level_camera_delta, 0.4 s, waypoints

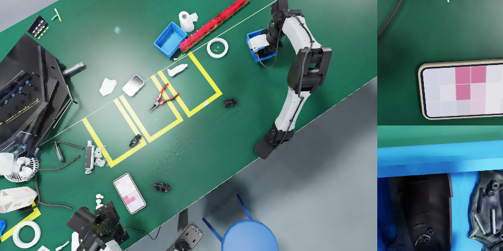R 377 973 519, 0 100 6, -32 -5 95, 44. L -261 872 -233, -8 100 -5, -49 0 87, 97. Camera 1025, 1 99 15, 100 -1 0

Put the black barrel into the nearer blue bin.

R499459498510500501499 L500500500500500500499
